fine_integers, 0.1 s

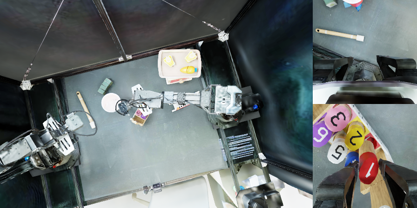R 148 -50 98, 0 -1 -100, 99 16 0, 25. L 74 279 253, 4 -9 -100, -92 -39 0, 45. Camera 41 -83 1002, 9 -3 -100, -25 -97 0
14800,-4974,9762,20312,23891,-127,2525,7383,27891,25263,25709,-17046,1285,4546

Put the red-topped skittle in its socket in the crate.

14991,-4780,10108,20413,23887,20,0,7386,27893,25264,25694,-17055,1295,4576
